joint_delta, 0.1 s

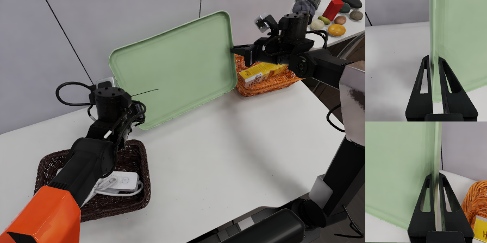R joints -7 109 -85 -1 33 -4, 508 -293 219, 81 45 -37, 42 -89 -16, 7. L joints -33 112 -90 6 12 -18, 465 76 178, 80 -28 -53, -22 -96 17, 10. Camera 80 68 666, 47 -20 -86, -39 -92 0

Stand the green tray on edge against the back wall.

R526528539385479525493 L536522541398479538490
